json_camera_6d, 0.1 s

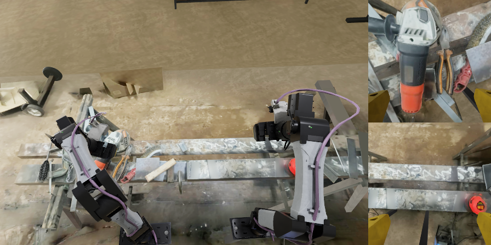R 317 32 770, -1 6 100, 100 -8 1, 94. L -350 111 908, 13 23 96, 96 21 -19, 94. Camera 998, -3 -53 -85
{"right": {"position": [0.317, 0.032, 0.770], "rotation": [-0.085, -0.994, 0.062, 0.996, -0.085, 0.011], "gripper": 0.094}, "left": {"position": [-0.350, 0.111, 0.908], "rotation": [0.246, -0.949, 0.196, 0.960, 0.210, -0.185], "gripper": 0.094}}

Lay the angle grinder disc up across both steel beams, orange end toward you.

{"right": {"position": [0.317, 0.032, 0.770], "rotation": [-0.085, -0.994, 0.062, 0.996, -0.085, 0.011], "gripper": 0.094}, "left": {"position": [-0.363, 0.105, 0.919], "rotation": [0.317, -0.936, 0.156, 0.935, 0.281, -0.217], "gripper": 0.094}}
